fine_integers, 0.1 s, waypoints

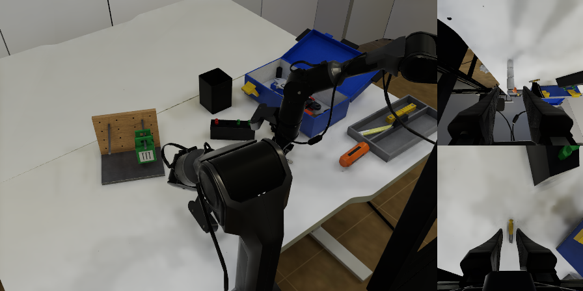R 341 -58 33, 8 5 -100, 55 -84 1, 23. L 219 138 100, -3 -67 -74, 100 -5 0, 43. Camera -230 524 803, 61 -41 -68, -56 -83 0
34126,-5776,3262,-29889,-8868,-1390,2347,21894,13822,10022,18412,17562,-7091,4330

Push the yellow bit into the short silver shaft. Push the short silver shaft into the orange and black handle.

32616,-7174,3793,-30100,-9203,11,2560,21897,13823,10023,18366,17579,-7092,4440
